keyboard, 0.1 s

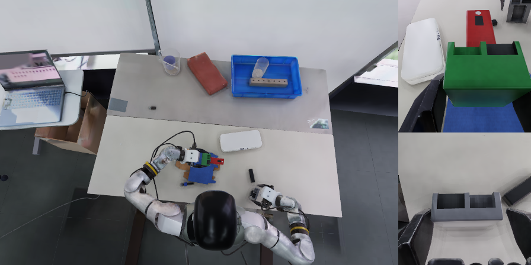R 273 1049 63, -63 71 31, 44 -1 90, 67. L 42 969 203, 91 42 -5, -12 13 -98, 52. Camera 1084, 1 95 32, 100 -1 0

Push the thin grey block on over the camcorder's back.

R> d1 x3 L> x41
